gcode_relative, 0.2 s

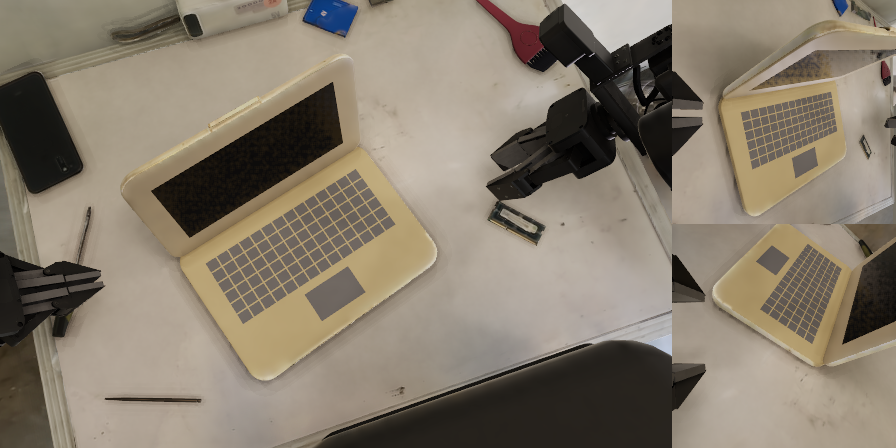R 343 -218 86, 1 69 -72, 72 -50 -47, 47. L 348 261 126, 8 -72 -69, -100 -7 -4, 6. Camera 166 43 756, 25 -8 -96, -30 -95 0

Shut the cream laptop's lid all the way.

T1 G91 G1 X8.0 Y3.6 Z2.1 A2.3 B3.4 C2.1 S47.8
T2 G91 G1 X17.4 Y0.7 Z8.9 A-3.2 B0.1 C2.8 S0.0
